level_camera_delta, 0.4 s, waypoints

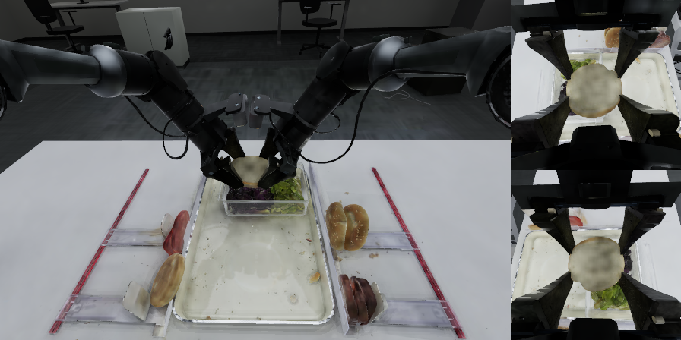R 10 314 383, -54 84 -2, 2 4 100, 80. L -44 314 385, 54 84 -4, -3 -3 -100, 80. Camera 433, -2 64 77, 100 3 0

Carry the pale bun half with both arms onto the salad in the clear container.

R502520531503501500492 L505518533503500498489
